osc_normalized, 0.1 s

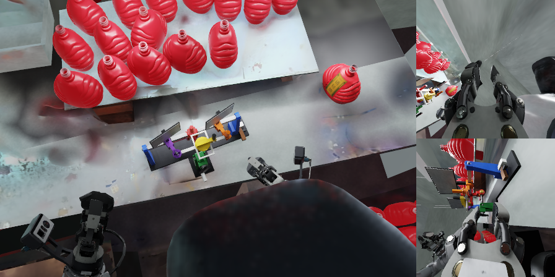R 370 -154 88, 87 47 -18, -6 -24 -97, 28. L 298 210 424, 69 -43 58, -63 4 78, 18. Camera 163 35 1042, 31 -8 -95, -26 -97 0

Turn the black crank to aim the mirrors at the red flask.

[-0.032, 0.079, -0.026, -0.010, -0.014, 0.028, 0.52, 0.000, 0.000, 0.000, 0.000, 0.000, 0.000, 0.68]
